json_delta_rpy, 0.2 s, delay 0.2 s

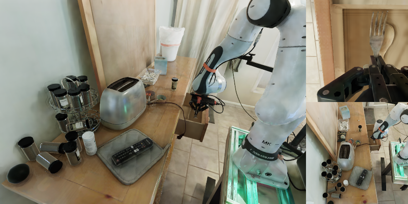R 314 -276 182, 2 1 -100, 99 15 2, 7. Camera 236 610 795, 36 -76 -54, -89 -45 5

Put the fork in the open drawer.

{"arm": {"position": {"x": 3.7, "y": 1.2, "z": -21.1}, "rotation": {"roll": 0.2, "pitch": -0.3, "yaw": 0.0}, "grip": 0.00}}
